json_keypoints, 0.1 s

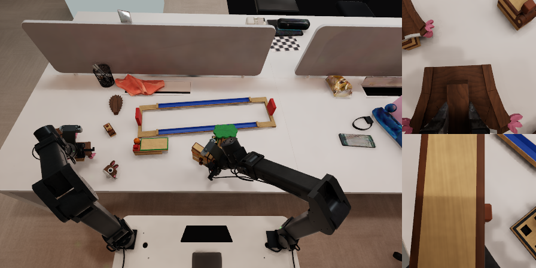R 287 -12 86, 34 57 -75, 83 -55 -5, 31. L 329 547 95, 45 16 -88, 10 -99 -13, 22. Camera -93 41 915, 53 -2 -85, 0 -100 2
{"right": {"points": [247.0, -80.9, 176.2, 266.1, 1.9, 87.7, 308.8, -26.2, 85.3]}, "left": {"points": [274.9, 528.1, 200.4, 331.6, 526.8, 92.6, 327.3, 568.2, 98.0]}}

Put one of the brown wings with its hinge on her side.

{"right": {"points": [270.8, -91.2, 216.5, 290.9, -11.4, 128.6, 308.5, -20.6, 126.5]}, "left": {"points": [271.1, 515.4, 207.9, 323.6, 540.2, 102.5, 321.0, 559.3, 107.5]}}
